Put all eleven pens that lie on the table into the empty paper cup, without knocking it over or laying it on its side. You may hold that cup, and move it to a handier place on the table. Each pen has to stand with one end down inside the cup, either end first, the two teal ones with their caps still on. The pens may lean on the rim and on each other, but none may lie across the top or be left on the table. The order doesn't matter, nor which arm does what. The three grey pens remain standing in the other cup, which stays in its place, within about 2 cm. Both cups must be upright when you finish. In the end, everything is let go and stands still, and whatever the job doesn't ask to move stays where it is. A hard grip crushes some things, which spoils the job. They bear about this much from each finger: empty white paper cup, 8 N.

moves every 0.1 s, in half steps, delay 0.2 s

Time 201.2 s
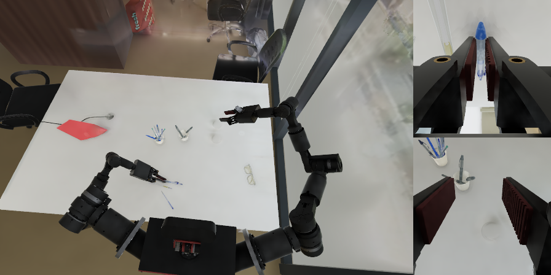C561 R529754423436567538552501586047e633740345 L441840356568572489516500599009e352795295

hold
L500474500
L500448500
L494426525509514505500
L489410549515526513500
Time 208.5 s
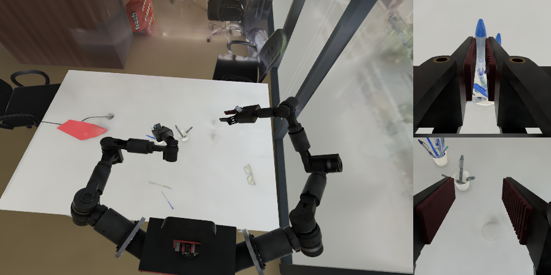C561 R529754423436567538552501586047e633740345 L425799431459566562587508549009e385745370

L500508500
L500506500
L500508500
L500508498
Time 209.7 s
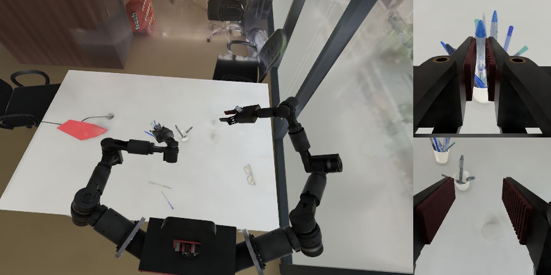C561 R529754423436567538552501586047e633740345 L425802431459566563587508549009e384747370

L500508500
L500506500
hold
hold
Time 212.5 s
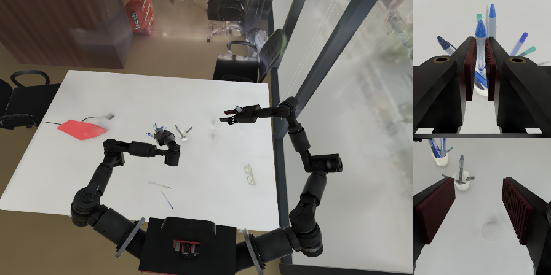C561 R529754423436567538552501586047e633740345 L428804427458566563587508549009e387748369

L500504500
L500506500
L500506500
L500506500
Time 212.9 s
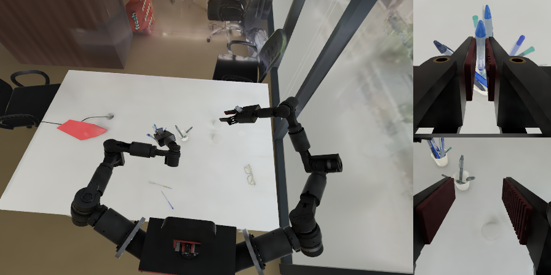C561 R529754423436567538552501586047e633740345 L428805427458566563587508549009e387749369

L502504500
L502506500
L502506500
L500500500
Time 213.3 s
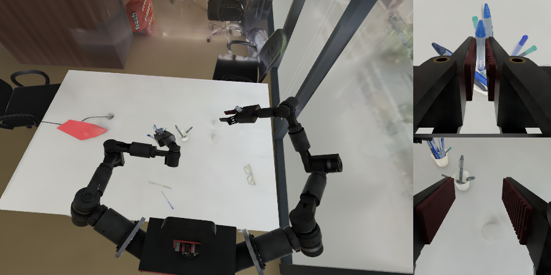C561 R529754423436567538552501586047e633740345 L428806427458566563587508549009e387749369

hold
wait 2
L494502501499500492500
L486502501498500484500
L484502502496500482500
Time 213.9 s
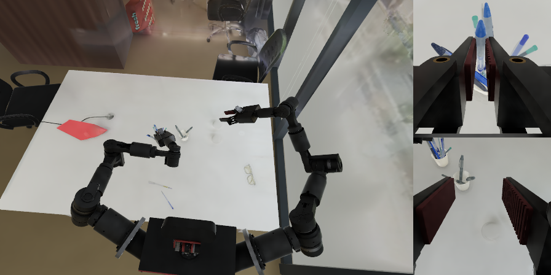C561 R529754423436567538552501586047e633740345 L428806427459566563587508549009e386749369

L478500504496500482500
L478498504498500482500
L478498502498498482500
L486500501499498490512
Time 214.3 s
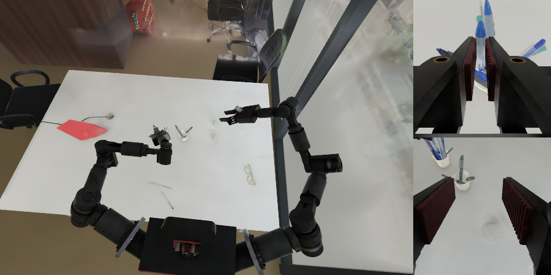C561 R529754423436567538552501586047e633740345 L425807427468572561588498548009e376749368

L494500501500500498512
L500500500500500500510
hold
hold
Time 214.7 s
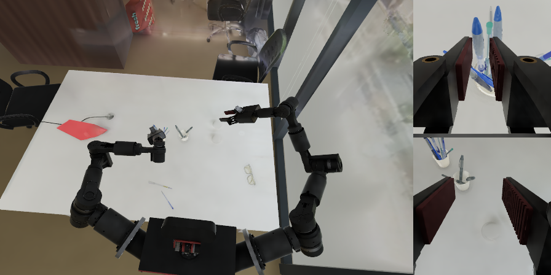C561 R529754423436567538552501586047e633740345 L422807428472574561587493549018e369748367

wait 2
L500482498
L499464494
L503444490
L505432487
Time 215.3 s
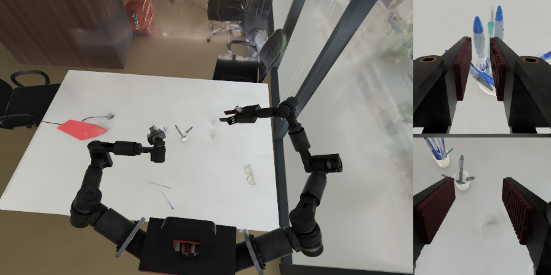C561 R529754423436567538552501586047e633740345 L422805427472575560587493549018e370748367

L524428479503500506531
L544428473505500512531
L555426470507502513521
L555426470507502513505
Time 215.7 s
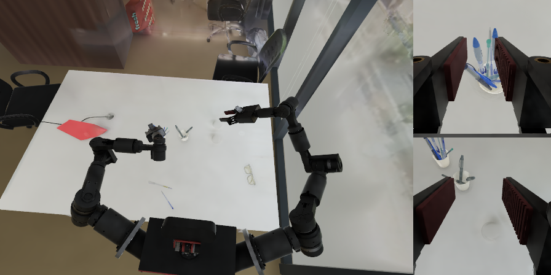C561 R529754423436567538552501586047e633740345 L424791424469573561587495550036e375743370

L536456482505500508500
L514488495e522504500
hold
hold
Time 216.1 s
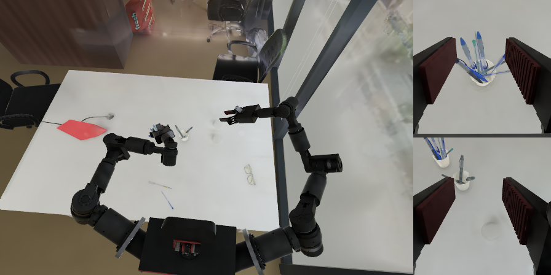C561 R529754423436567538552501586047e633740345 L434780418465568564587499549048e391740372

hold
hold
L496460476485502493500
L491422453469502487500
L499444470481500490500
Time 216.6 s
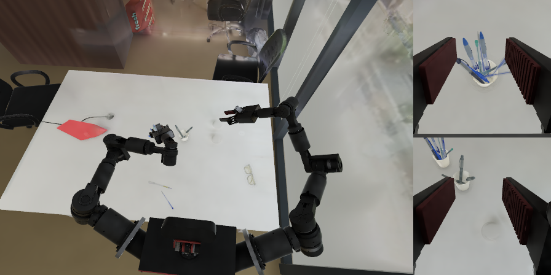C561 R529754423436567538552501586047e633740345 L433779417465570562587500549048e391740372

L501482494
hold
hold
L502510496498500498500e498506498
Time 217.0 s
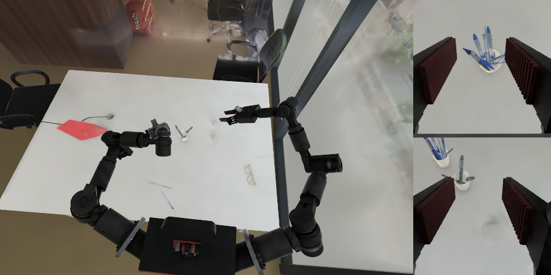C561 R529754423436567538552501586047e633740345 L431770413469578555587501549048e391736373

L505536487489502495500e489522495
L507570473479504490500e479542490
L509600455470502485500e468560483
L509624435462500480500e457576474
L510636417455498474500e446590461
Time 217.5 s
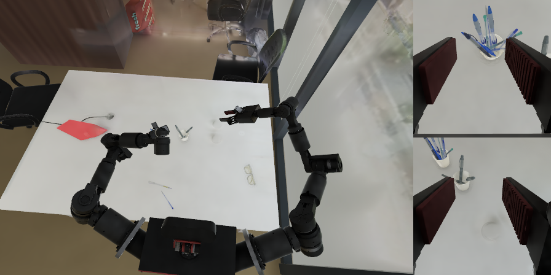C561 R529754423436567538552501586047e633740345 L433780409474585547588501548048e388742372

L510640400453496469500e436598448
L509636389450490465500e427602433
L506624379448484463500e419600418
L504604377450478461500e416592404
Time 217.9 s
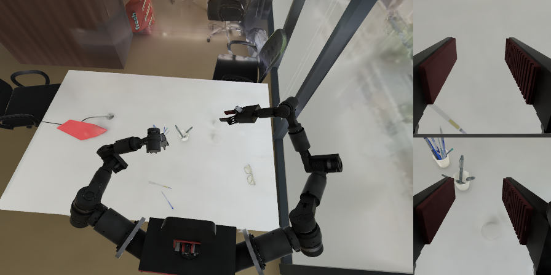C561 R529754423436567538552501586047e633740345 L436808391493598516587498549048e376759363

L498584384452472459500e410582391
L494566398456466460500e412568382
L485548415460462466500e415550376
L475534432466460467500e419536374
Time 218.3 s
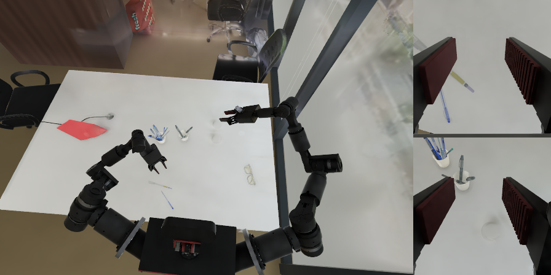C561 R529754423436567538552501586047e633740345 L437828367523596483576493564048e359777343

L467524451471456471500e425522373
L459516468476456478500e433508380
L452512481482460482500e443496391
L451508489486464485500e452490404
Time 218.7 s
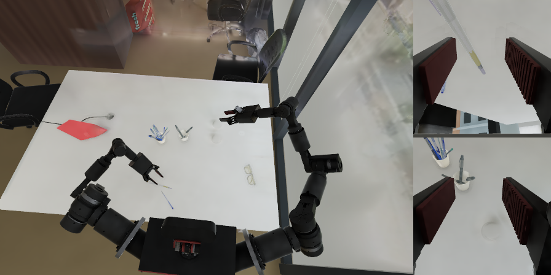C561 R529754423436567538552501586047e633740345 L433835355551582473552495585048e343784318

L453506495489470491500e464488423
L462504498493478495500e474488444
L478502500498486496500e485492467
L492502499e495496486
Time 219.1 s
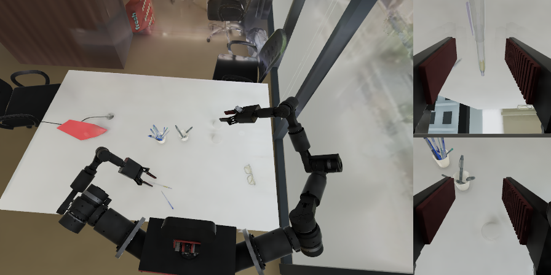C561 R529754423436567538552501586047e633740345 L424836353564574480530500595048e334783300

hold
hold
hold
hold
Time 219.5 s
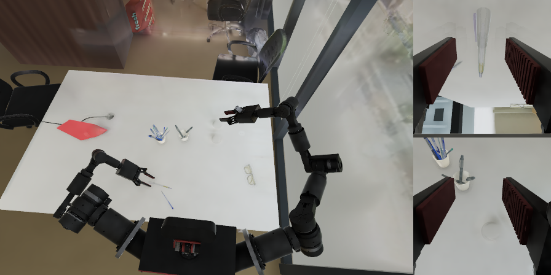C561 R529754423436567538552501586047e633740345 L422836353566573482526500597048e333782296

L508500499e503502506
L524500496500502500500e509506511
L528498497e511508513
L516498498e507504509
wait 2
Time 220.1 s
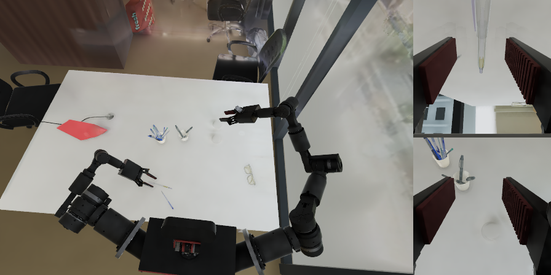C561 R529754423436567538552501586047e633740345 L426836352566573482527500596048e334783297

hold
hold
L498502500498500500479
L496504500498500500479
L496504502500500500485
